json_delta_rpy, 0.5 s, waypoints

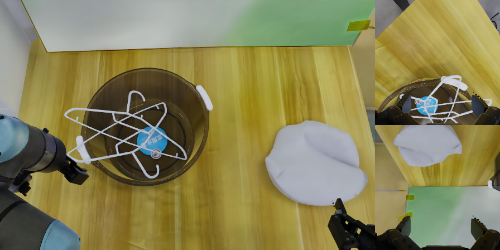R 375 -368 429, 84 0 -54, -1 100 -1, 88. L 458 247 310, 19 -2 -98, 61 79 10, 87. Camera 235 -34 1101, 38 1 -92, 6 -100 1

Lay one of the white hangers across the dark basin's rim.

{"left": {"position": {"x": 67.5, "y": -107.0, "z": -97.1}, "rotation": {"roll": 5.3, "pitch": 12.2, "yaw": -31.1}, "grip": 0.70}}
